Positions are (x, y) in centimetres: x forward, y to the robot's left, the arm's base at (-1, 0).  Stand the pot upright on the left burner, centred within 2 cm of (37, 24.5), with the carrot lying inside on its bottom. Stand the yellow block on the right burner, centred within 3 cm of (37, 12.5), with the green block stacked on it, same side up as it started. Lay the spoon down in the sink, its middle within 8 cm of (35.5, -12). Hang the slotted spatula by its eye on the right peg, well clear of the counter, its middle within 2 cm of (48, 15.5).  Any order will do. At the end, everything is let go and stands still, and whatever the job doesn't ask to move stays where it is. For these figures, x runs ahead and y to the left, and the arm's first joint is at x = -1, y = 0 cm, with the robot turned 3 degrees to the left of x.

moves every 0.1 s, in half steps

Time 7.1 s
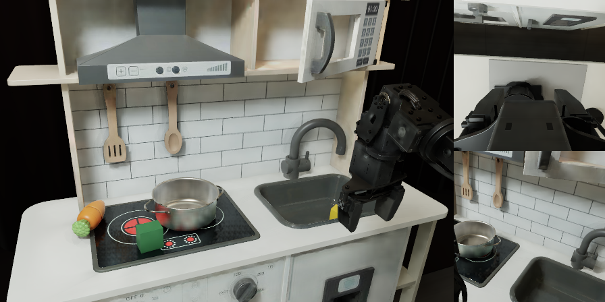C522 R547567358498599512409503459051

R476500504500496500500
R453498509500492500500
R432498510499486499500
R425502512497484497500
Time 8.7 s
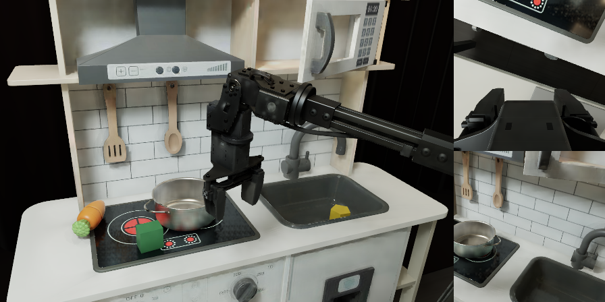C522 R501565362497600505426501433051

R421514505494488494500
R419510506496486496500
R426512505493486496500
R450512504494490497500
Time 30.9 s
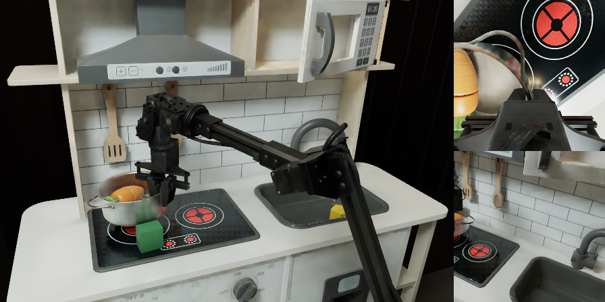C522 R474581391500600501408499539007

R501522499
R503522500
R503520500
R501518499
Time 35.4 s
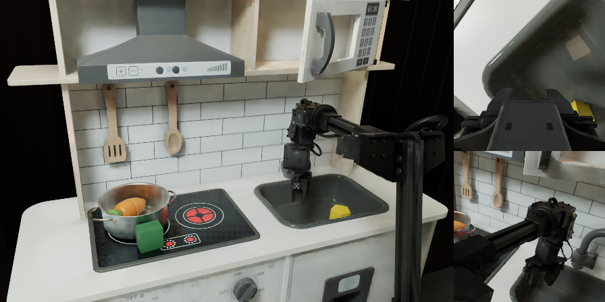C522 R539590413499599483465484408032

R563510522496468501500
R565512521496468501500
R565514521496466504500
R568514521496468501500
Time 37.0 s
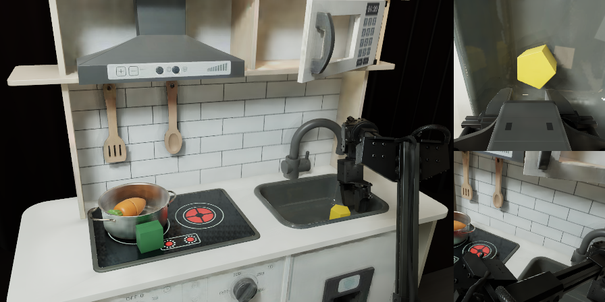C522 R570601425506598479528478407032

R508518500
R510518502500498500500
R508510500
R507504499
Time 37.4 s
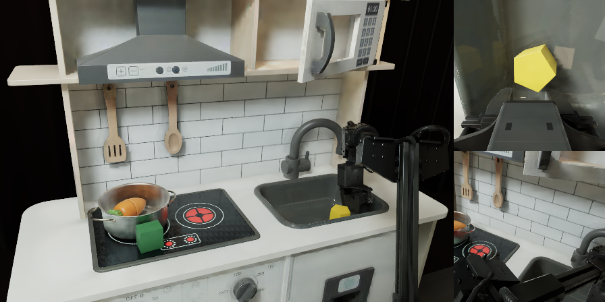C522 R570603425506598479528478407032

R507502502
R507502502
R507500502
R507500502
R506502500
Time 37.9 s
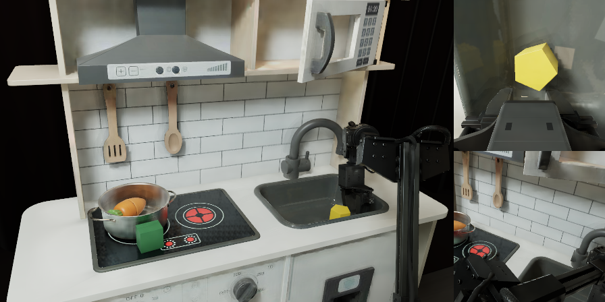C522 R571603425506598479529478407033

hold
hold
R500516500
R500532500499502499500
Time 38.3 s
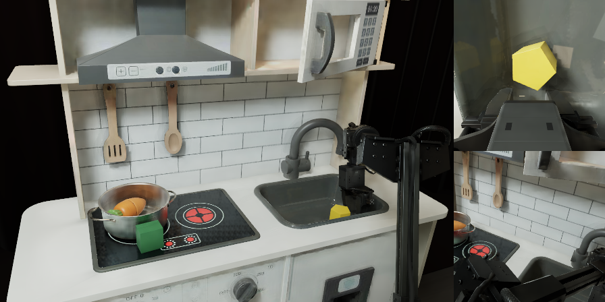C522 R571604425507598480529479407033

R477520494500502500500
R456502490501502501500
R444492485504504501500
R438490482503506500500
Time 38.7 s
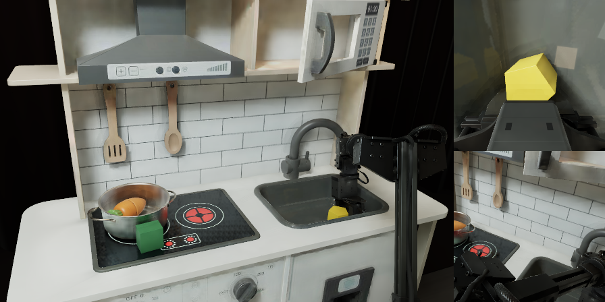C522 R566609422507597478525477406033

R437488484503508500500
R435490485506510500500
R434490489506516500500
R434488492504522499500
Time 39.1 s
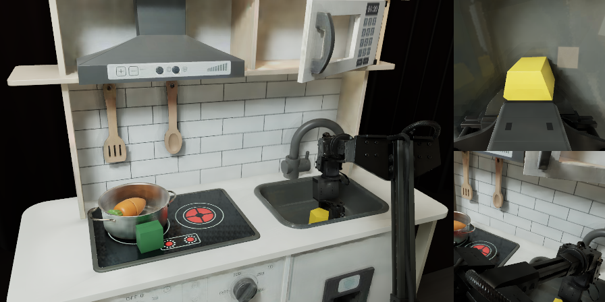C522 R556608419507597479514478403033

R436492495503528494500
R436498495500530494500
R467476498501516499500
R501454499503502500500
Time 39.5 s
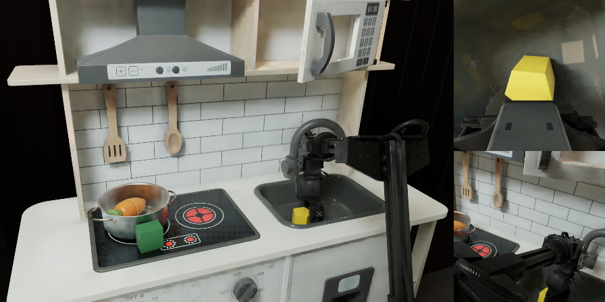C522 R548607419507597478499478402033

R508438500
R503428500
R499450501
R499476501
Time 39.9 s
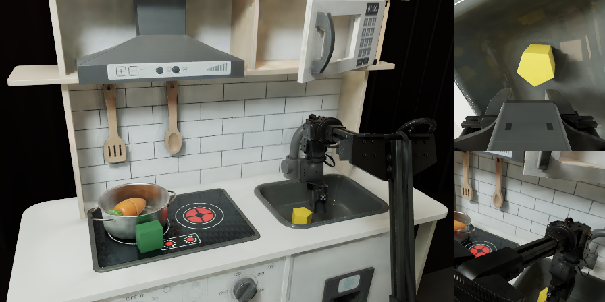C522 R548598419507598479498479402033

R497488500
R497490500
R497490500
R499490499
R499490499
R500494500
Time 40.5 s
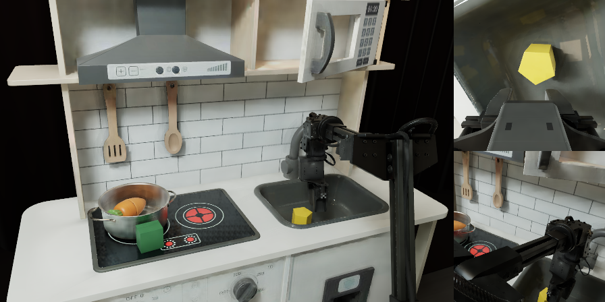C522 R548597419507598480498480402033

hold
hold
hold
R487500501506508503518
R476504501511516503518
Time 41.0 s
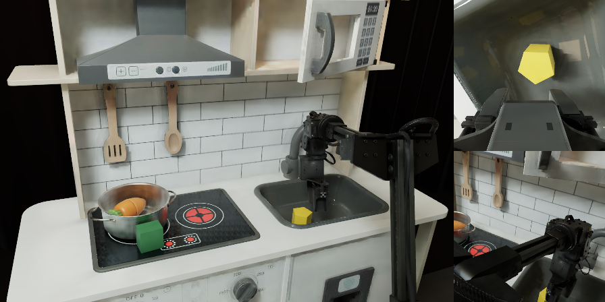C522 R548597419506598482495482402045

R469504502517524506510
R470504501517528506500
R470502501518528504500
R470502501520528506500
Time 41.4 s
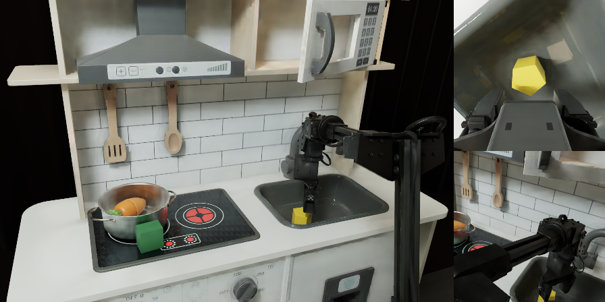C522 R544597420501600495475495403050

R476514498513520504500
R482524498507510504500
R489530497
R493528496
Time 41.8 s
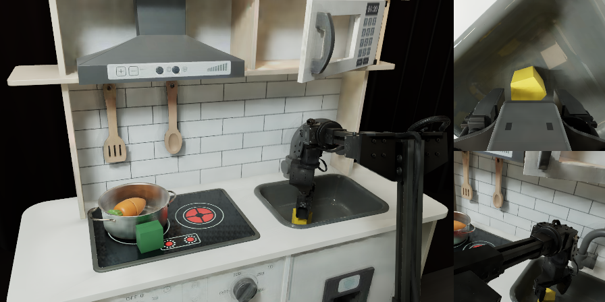C522 R542601420499600500469500405050

R492524497497502500500
R492524497
R492526497
R494528497
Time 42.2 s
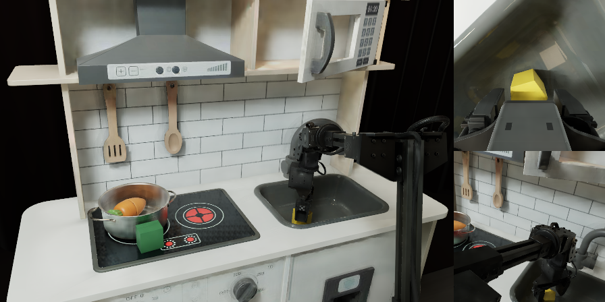C522 R542602420498600501469501405050

R494528497
R496526496
R494518497494502500476
R494516497494502500476
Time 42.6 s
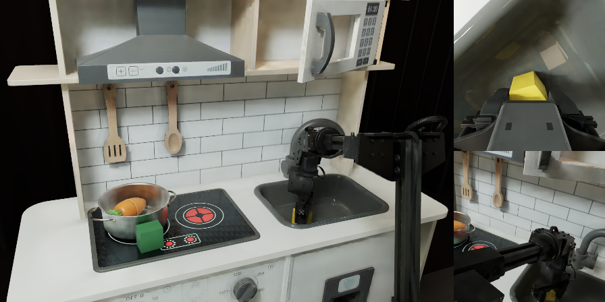C522 R542604420498600501469500405039

R494514497497500500487
R494514497497502500489
R494514497497502500489
R496512499497500500489
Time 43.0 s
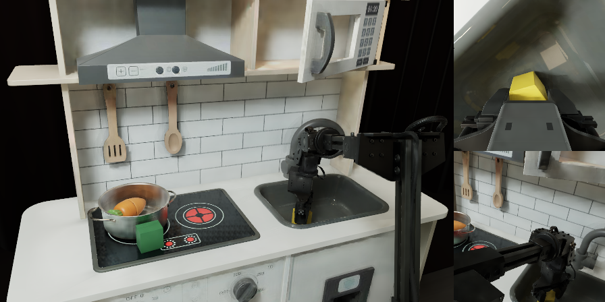C522 R542604420498600501468500405038

R496510499
R497508497
R497508497
R497508497
R499506499
R499506499
R499506499
R499504499
hold
R499504499
hold
R500464500
R500426500
R499398501504502501490
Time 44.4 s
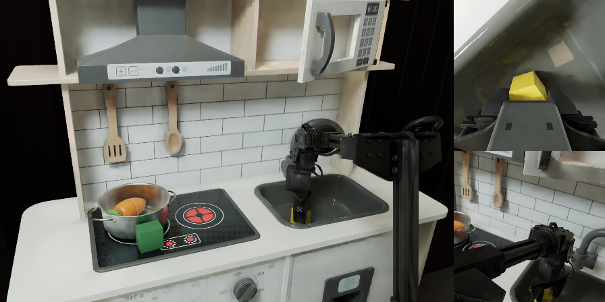C522 R540601419499600494469494405038

R501378507513504502490
R482394498513510502490
R461410491513514502490
R444438482510516502490
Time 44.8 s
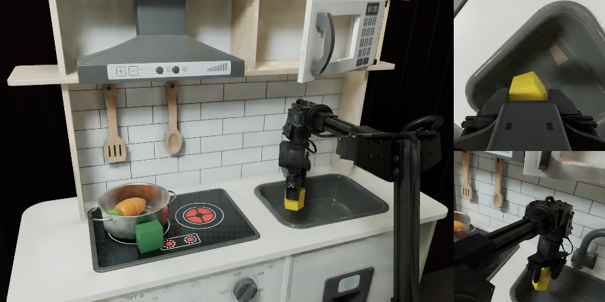C522 R535590418500600495461495408038

R435452482511518503490
R432458479511518503490
R461462485508510503490
R444468482508504503490
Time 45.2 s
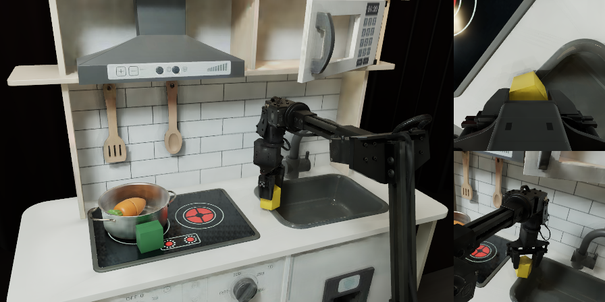C522 R522588414500600496452497412038

R444472482507518502490
R437474484507520502490
R455474488506510503490
R456476487504510501490
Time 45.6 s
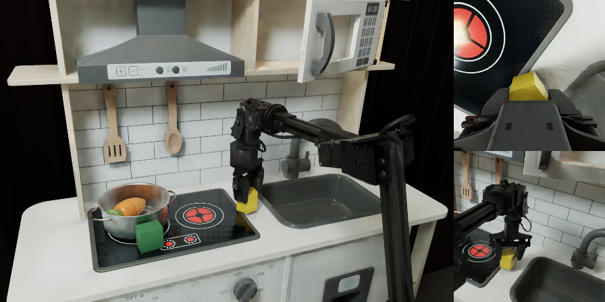C522 R511588411500600497442497419038

R446472485507520502490
R439470484507518502490
R456470487506510503490
R468470493506508503490
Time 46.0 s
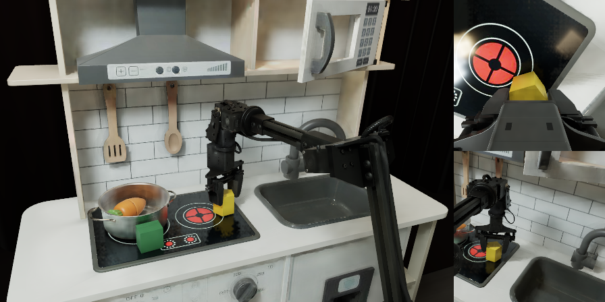C522 R501588408501600497433498426038

R470470493506512503490
R473472493507510504490
R477472494507508504490
R483468497507508504490
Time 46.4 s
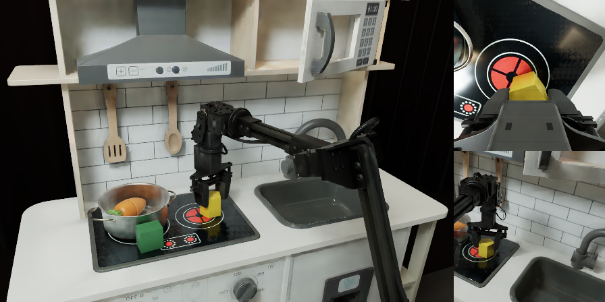C522 R495588406501600497429498430038

R489468500507506504490
R492470500506506503490
R493468498506506503490
R492468500507506504490
